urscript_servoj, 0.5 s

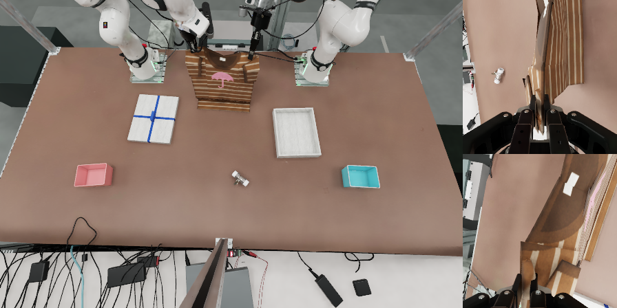R joints 93 -24 -28 -132 3 104 -35, 147 -145 342, -27 1 -96, 94 21 -26, 13. L joints -52 -36 -26 -154 21 142 9, 169 105 324, 53 -22 -82, -82 11 -57, 13. Camera 872 33 1034, -31 -1 -95, -2 100 0
servoj([1.6282, -0.4276, -0.4939, -2.3015, 0.0476, 1.8201, -0.6144]) # right
rq_move(216) # right
servoj([-0.9145, -0.6225, -0.4510, -2.6951, 0.3743, 2.4768, 0.1514]) # left
rq_move(218) # left

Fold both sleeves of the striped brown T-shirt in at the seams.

servoj([1.5983, -0.3247, -0.5228, -1.9828, -0.0099, 1.5987, -0.6526]) # right
rq_move(254) # right
servoj([-0.9289, -0.6314, -0.2615, -2.4895, 0.3257, 2.3372, 0.3768]) # left
rq_move(255) # left
